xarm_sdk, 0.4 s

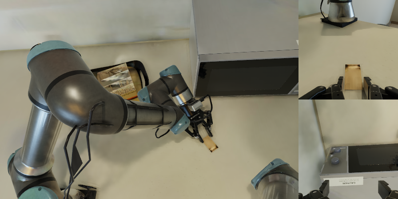R 368 -459 430, 47 0 -88, 3 100 1, 87. L 300 -118 14, -67 -48 -57, -59 81 1, 41. Camera 7 0 876, 47 13 -87, 6 -99 -11
right.set_servo_cartesian([368.1, -459.4, 430.2, 179.4, 28.2, 178.2])
right.set_gripper_position(848)
left.set_servo_cartesian([299.5, -117.8, 14.2, 179.4, -55.2, -143.6])
left.set_gripper_position(400)

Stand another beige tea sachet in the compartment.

right.set_gripper_position(849)
left.set_servo_cartesian([299.2, -117.4, 13.7, 179.7, -55.2, -143.8])
left.set_gripper_position(339)
